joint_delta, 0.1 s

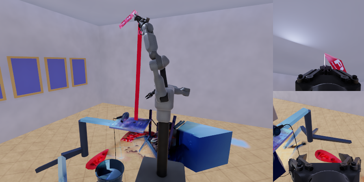R joints 42 -55 -65 123 55 -32 -51, 297 -464 191, 77 29 -57, 35 -94 1, 89. L joints 71 68 -112 -44 -134 26 -8, 329 84 1207, 60 -46 65, -61 -80 0, 2. Camera -98 1584 738, 25 -95 -21, -97 -26 0

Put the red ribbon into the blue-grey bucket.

L501510500520502507508498
